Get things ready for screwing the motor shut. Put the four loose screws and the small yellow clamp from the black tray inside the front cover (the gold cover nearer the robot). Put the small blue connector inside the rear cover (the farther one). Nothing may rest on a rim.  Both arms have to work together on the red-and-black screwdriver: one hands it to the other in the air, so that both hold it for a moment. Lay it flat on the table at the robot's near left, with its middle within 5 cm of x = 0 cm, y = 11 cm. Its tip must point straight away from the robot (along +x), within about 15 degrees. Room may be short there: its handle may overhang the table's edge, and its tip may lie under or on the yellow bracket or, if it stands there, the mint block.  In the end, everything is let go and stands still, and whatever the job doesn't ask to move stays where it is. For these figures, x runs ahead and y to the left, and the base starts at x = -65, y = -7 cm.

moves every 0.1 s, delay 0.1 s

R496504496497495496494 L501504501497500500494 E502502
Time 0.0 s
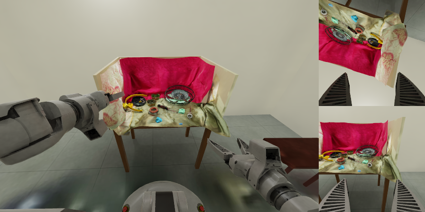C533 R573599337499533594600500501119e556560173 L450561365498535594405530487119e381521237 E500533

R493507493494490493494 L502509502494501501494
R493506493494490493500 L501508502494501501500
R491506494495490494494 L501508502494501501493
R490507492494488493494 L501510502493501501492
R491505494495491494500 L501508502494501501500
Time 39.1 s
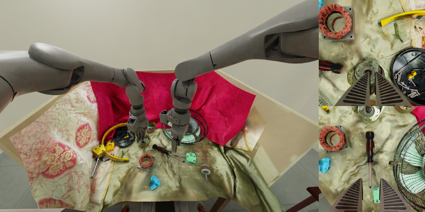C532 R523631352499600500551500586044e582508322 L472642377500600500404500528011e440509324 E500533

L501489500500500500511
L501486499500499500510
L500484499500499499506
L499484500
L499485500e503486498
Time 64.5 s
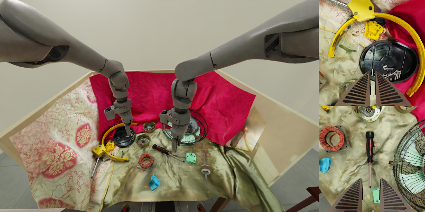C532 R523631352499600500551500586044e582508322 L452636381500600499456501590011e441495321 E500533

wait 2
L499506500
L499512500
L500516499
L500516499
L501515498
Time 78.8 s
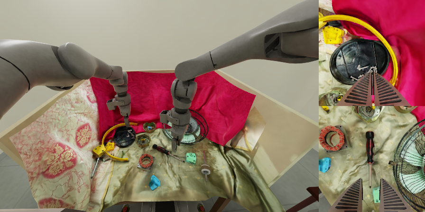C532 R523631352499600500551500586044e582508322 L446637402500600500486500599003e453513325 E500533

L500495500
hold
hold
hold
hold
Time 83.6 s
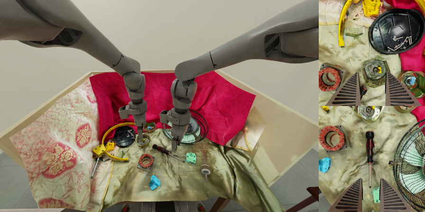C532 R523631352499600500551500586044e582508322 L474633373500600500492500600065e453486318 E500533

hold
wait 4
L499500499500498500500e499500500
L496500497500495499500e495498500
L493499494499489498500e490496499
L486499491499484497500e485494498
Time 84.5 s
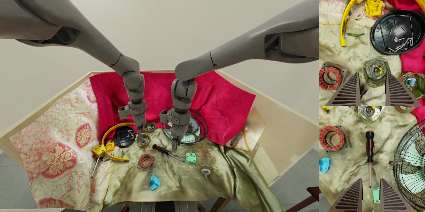C532 R523631352499600500551500586044e582508322 L472632372502600500484501599065e451485317 E500533

L481498486499480497500e481492496
L479497481498477497500e477490494
L478496475496475497500e475491493
L477496467494473498500e473491492
L479495460493473499500e472491491
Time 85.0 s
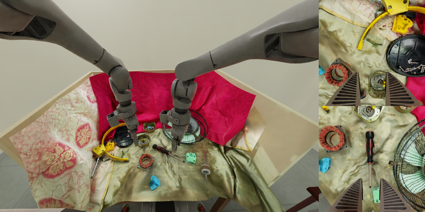C532 R523631352499600500551500586044e582508322 L463631361508600496447508584065e441481314 E500533

L481495454491474499500e471491489
L486493449489476499500e471493488
L492491446488478499500e472493488
L498489444488480498500e474494487
L502487447488483498500e476495487
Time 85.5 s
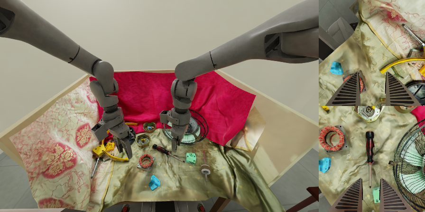C532 R523631352499600500551500586044e582508322 L458628335514597482418522553065e428478309 E500533

L505486453489486498500e480496488
L506488460490489498500e483498490
L506490469492492499500e488499493
L504493481495495499500e492499495
L501497492e496499498
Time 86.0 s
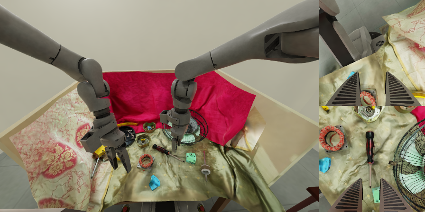C532 R523631352499600500551500586044e582508322 L461622317521593470411531534065e420476305 E500533

L500499497
hold
hold
hold
hold
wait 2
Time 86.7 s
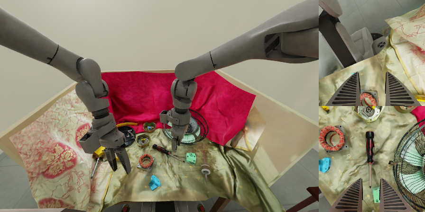C532 R523631352499600500551500586044e580509323 L461622316522593470411531533065e420476304 E500533

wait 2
R488507505500499500500
R477513510500498500500
R471520510
R475521508500497500500
R481517505
R489517502e484507502
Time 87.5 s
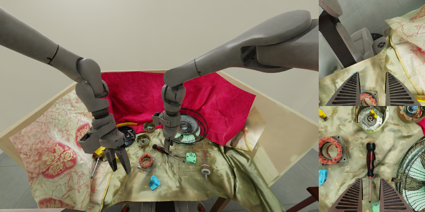C532 R512639356499600501549500587044e572515325 L461622316522593470411531533065e420476304 E500533

R494518501e489506501
R497516502
R498510501
R499509500
R500509500
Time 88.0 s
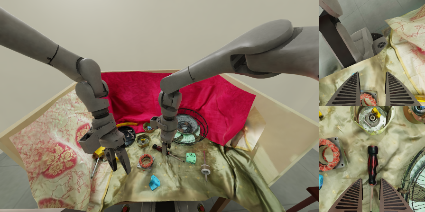C532 R510645357499600500548500588044e568518326 L461622316522593470411531533065e420476304 E500533

R500510500
R501508501
R501507502
R501507501
R500508500
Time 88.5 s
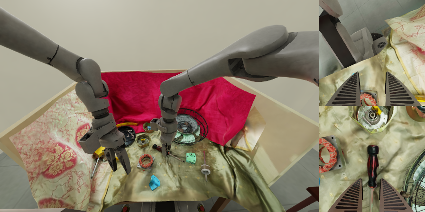C532 R511648356499600500548500588044e568520326 L461622316522593470411531533065e420476304 E500533

R500506501
R500504502
R501502501
R501502501500500500492
R501502501500500500492
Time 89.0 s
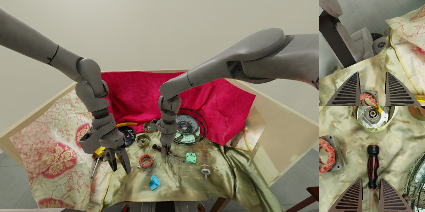C532 R510649356499600500548500588040e568521326 L461622316522593470411531533065e420476304 E500533

R501501501500500500484
R500501500500500500484
R500501500500500500484
R500500500500500500485
R500500500500500500492
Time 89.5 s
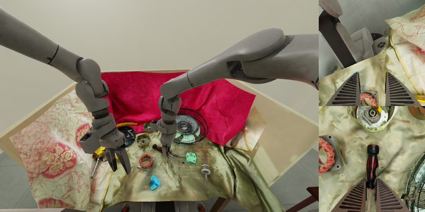C532 R511650357499600500548500588023e568521326 L461622316522593470411531533065e420476304 E500533

R500500500500500500492
R500500500500500500492
hold
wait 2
R500483500
R500467500
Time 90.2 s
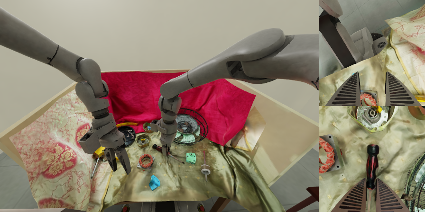C532 R511648356499600500548500588023e568519326 L461622316522593470411531533065e420476304 E500533

R497456498501498500490
R495455495502497499490
R493469493504490498490
R493483493507484498490
R491492488508481498490e495481497
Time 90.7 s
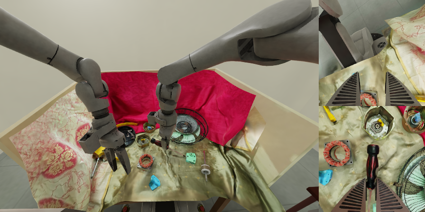C532 R509633354501600506537494593023e568508325 L461622316522593470411531533065e420476304 E500533

R487494487509482498490e493483497
R488496487509481497490
R486497486508481498490
R485497486508481500490
R485497486509481501490
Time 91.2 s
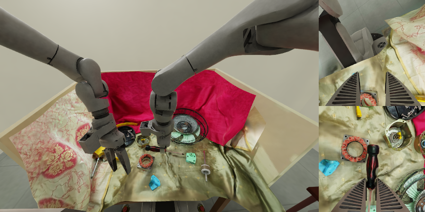C532 R503632347500598521505479598023e566502324 L461622316522593470411531533065e420476304 E500533

R486496486509481501490
R486496486508481501490
R485497485508481502490
R485497485509481502490
R487498484508482502490
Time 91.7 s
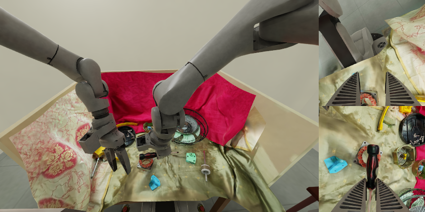C532 R497631341489593534474464590023e566500323 L461622316522593470411531533065e420476304 E500533

R489498484507482503490
R489498485507481504490
R489498485507481504490
R488498485507482505490
R488498485507482505490
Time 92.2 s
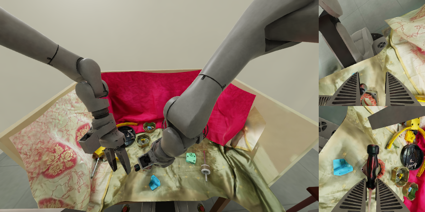C532 R491631333470587539450451571023e568499323 L461622316522593470411531533065e420476305 E500533

R488498484507482505490
R488498484506482506490
R487498484505482506490
R487497485505482507490
R487497485505482507490
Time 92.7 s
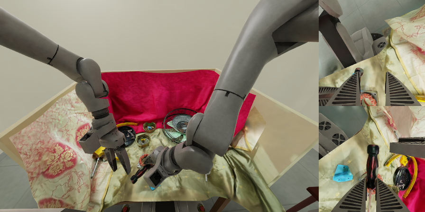C532 R484630326449579535436438546023e571498322 L461622316522593470411531533065e420476304 E500533

R487497485504482507490
R482497489504484507490
R477498494504486506490
R470498503502491503490
R468499509501497501490
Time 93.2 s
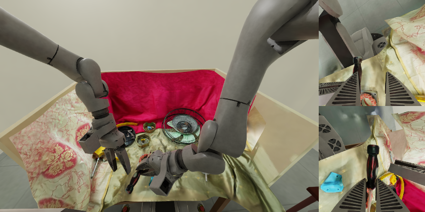C532 R475630322434571524433430526023e569497322 L461622316522593470411531533065e420476304 E500533

R469497511
R483500507
R488492508
R487485508
R488477512
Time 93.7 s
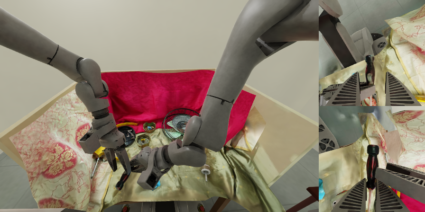C532 R465627325434571524433430525023e566496322 L461622316522593470411531533065e420476304 E500533

R492475512
R495483508
R497492504
R498497500
R498497500
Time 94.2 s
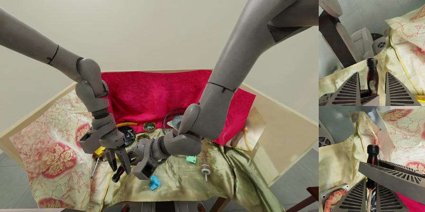C532 R464621328434571525434429525023e567491320 L461622316522593470411531533065e420476304 E500533

R499498500
R499498500
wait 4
L500500501500500500492
L500500501500500500492
L500500500500500500484
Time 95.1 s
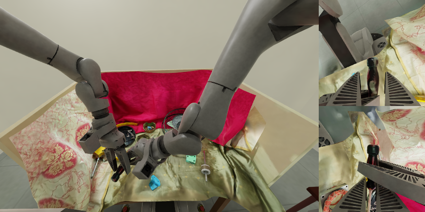C532 R463621328434571525434429525023e567491320 L461622316522593470411531533057e420476304 E500533

L500500501500500500484
L500500501500500500484
L500501500500500500484
L500501500500500500484
L501500500500500500484
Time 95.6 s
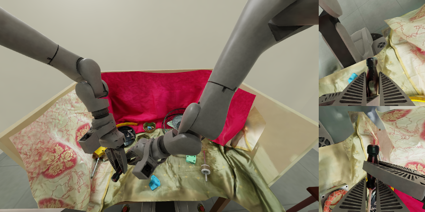C532 R463621328434571525434429525023e567491320 L461622316521593470411531533030e420476305 E500533

L501500500500500500492
L501500500500500500492
L501500500500500500492
hold
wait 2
R500500500500500500526
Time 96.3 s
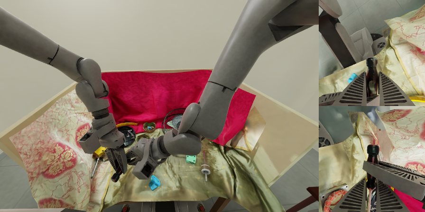C532 R463621328434571525434429525023e567491320 L461622316521593470411531533029e420476305 E500533

R500500500500500500526
R500500500500500500518
hold
hold
hold
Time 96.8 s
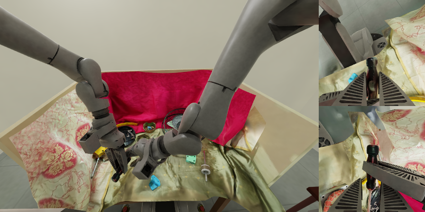C532 R463621328434571525434429525047e567490320 L461622316521593470411531533029e420476305 E500533

hold
R504496499
R508492497
R510490496
R511490497 Le490506498
R508493499 Le488507498
R508492498 L497503495499498501490
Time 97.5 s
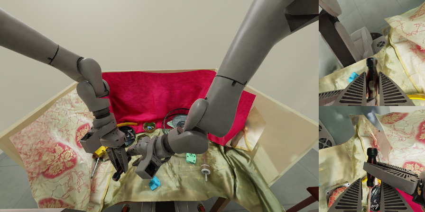C532 R467617326434571525434429525047e570486317 L461622316521593470411531534029e419477304 E500533

R510491496 L496504497501496503490
R510490496 L495506498502496505490
R510489497 L496505498501496505490
R511489497 L496506498501496505490e491505499
R511489497 L496506498501497504490e487507497
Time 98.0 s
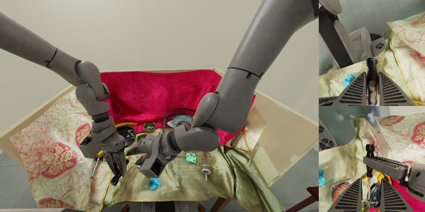C532 R472612325434571525434429525047e574481314 L459625315516595472407524527029e418477304 E500533

R507493497 L499504497501497502490
R508493497 L498504497501497503490
R510492496 L497505497501496504490
R511490496 L496506497501496504490e491506499
R511490496 L496506497501496504490e488508498
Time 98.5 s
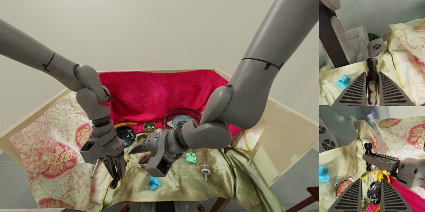C532 R476607323434571525434429525047e578475310 L457628313512596474404518522029e416478304 E500533

R511490496 L498506496500496504490
R511489496 L497506496501496504490
R508493497 L497504497501498503490e490507498
R504497499 L496505496501496504490e489508499
R502500499 L496509493500493506490
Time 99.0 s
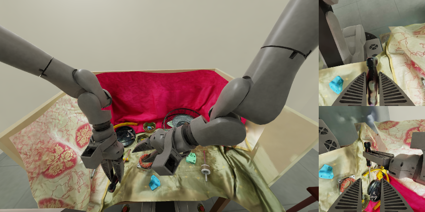C532 R479603322434570525434429525047e582471305 L455631311507597476402511515029e414480303 E500533

R502501499 L494511492501493508490
R502502499 L494509494501495507490e493509501
R502502499 L494508493501494507490e490512501
L495510491500492506490
L494511491501492507490
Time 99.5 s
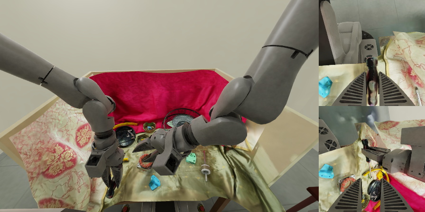C532 R480603322434571525434429525047e582470305 L452636308498598478400499503029e413483305 E500533

L494508494501494506490
L495508494500496505490
L495510494500496506490e494516505
L495512492500495506490e492519506
L498508492499496503490
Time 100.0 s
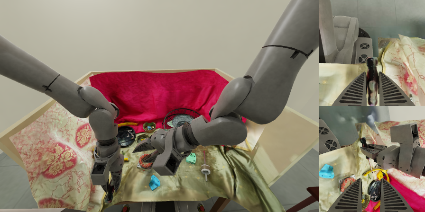C532 R480603322434571525434429525047e582470305 L449641305490597480401489494029e413486307 E500533

L499508495
L500511498
L499514501
L499511502e492515502
L499509502e490515501
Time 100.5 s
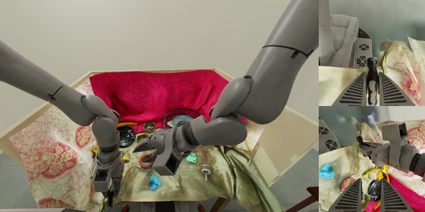C532 R480603322434571525434429525047e582470305 L449646304490597479401488493029e413492310 E500533

L499511500
L499507501
L499503502
L499500503501500500518
L499500504501500500518
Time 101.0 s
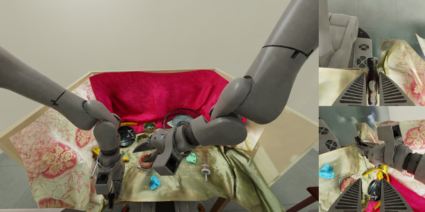C532 R480603322434571525434429525047e582470305 L449649303490597479401488493033e412495310 E500533

L499499502500500500514
L499499502
hold
hold
hold
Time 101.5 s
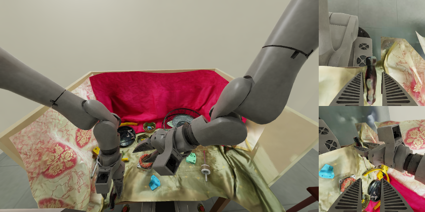C532 R480603322434571525434429525047e582470305 L449649304490597479401488492046e411495310 E500533

L500494501
L500489502
Re495497499 L501487502e492496493
Re495497499 L502488500e491497493
R499499502 L502490499
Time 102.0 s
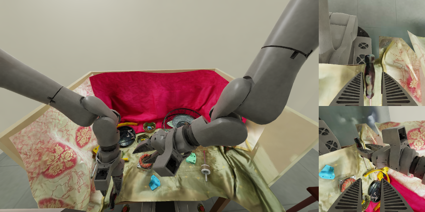C532 R480604321434571524433430525047e581470305 L449645305490597479401488493046e409494308 E500533

R499499503 L502491499
R499499503 L502491499
R499499502 L502491499
L502492499
L502493499
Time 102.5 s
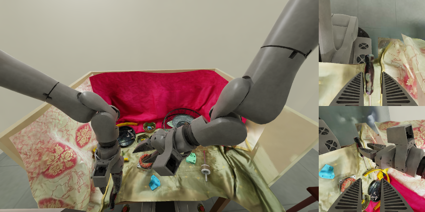C532 R480603322434571524434429525047e581470305 L449642306490597479401488493046e408492306 E500533

L501493499
L501493499
L502494498
L502494498
L502494498
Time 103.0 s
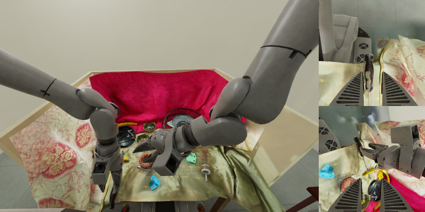C532 R480603322434571525434429525047e581470305 L449639306490597479401488493046e408490305 E500533

L502494499
L502494499
L501494499
L501494499
L501494498
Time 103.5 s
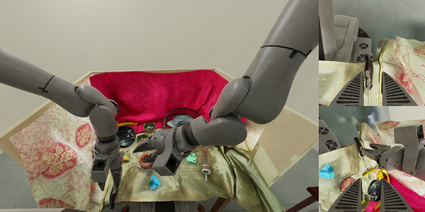C532 R480603322434571525434429525047e581470305 L449637307490597479401488493046e407489304 E500533

L502495498
L502497497
L501499497
L501499497
L501499498
L501499497
L501499498
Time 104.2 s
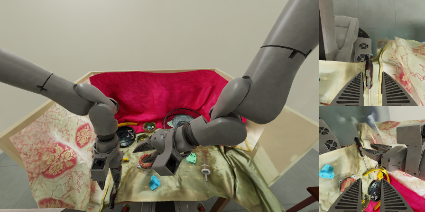C532 R480603322434571525434429525047e581470305 L449635307490597479401488493046e407488303 E500533

hold
hold
hold
hold
hold
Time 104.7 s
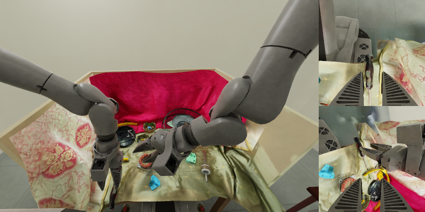C532 R480603322434571525434429525047e581470305 L449635306490597479401488492046e407488303 E500533

hold
hold
hold
hold
hold
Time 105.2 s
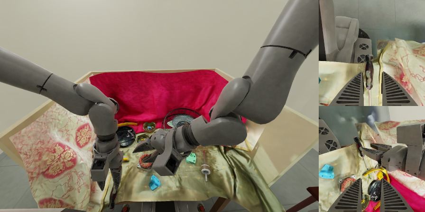C532 R480603322434571525434429525047e581470305 L449635306490597479401488493046e407488303 E500533

hold
hold
hold
hold
hold
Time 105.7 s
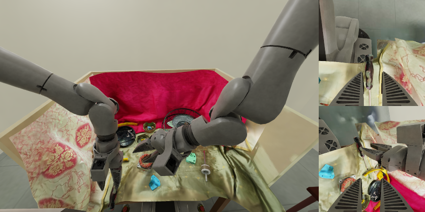C532 R480603322434571525434429525047e581470305 L449635306490597479401488493046e407488303 E500533

done
